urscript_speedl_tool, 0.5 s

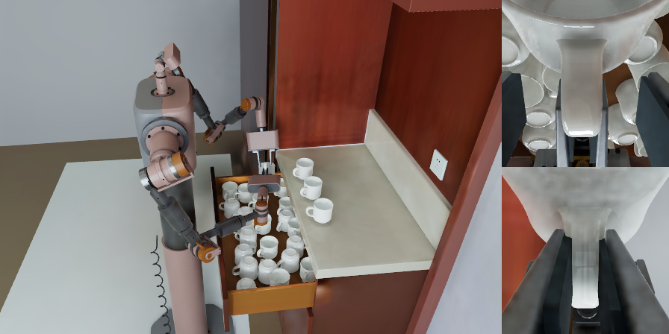R 69 1183 1697, 9 10 99, -99 12 7, 9. L 68 1160 1724, 10 93 -35, 99 -13 -7, 44. Camera 1440, 0 56 83, 100 0 0

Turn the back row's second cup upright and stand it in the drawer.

speedl(in_tool([0.001, 0.000, -0.001, 0.00, 0.00, 0.00]), a=5) # right
rq_move(255) # right
speedl(in_tool([-0.001, 0.000, 0.000, 0.01, 0.00, 0.00]), a=5) # left
rq_move(255) # left
